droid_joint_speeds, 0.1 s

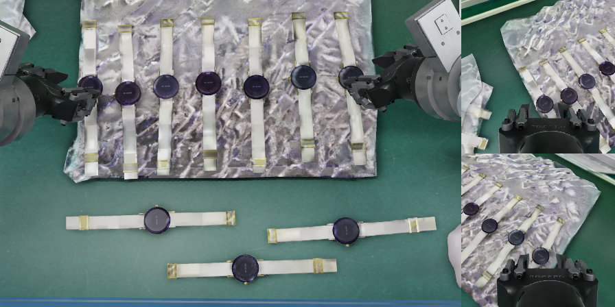R joints 4 47 -68 80 80 -39 2, 606 -172 57, 39 28 -88, 60 -80 1, 48. L joints 1 -39 63 -87 -93 39 -17, 586 196 56, 42 -21 -88, -45 -89 0, 49. Camera 309 -8 855, 23 1 -97, 1 -100 -1

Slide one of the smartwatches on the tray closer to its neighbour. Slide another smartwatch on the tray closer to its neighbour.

[-0.04, 0.11, -0.04, -0.17, -0.06, 0.05, -0.06, 0.54, 0.04, -0.10, 0.04, 0.16, 0.07, -0.04, 0.08, 0.53]
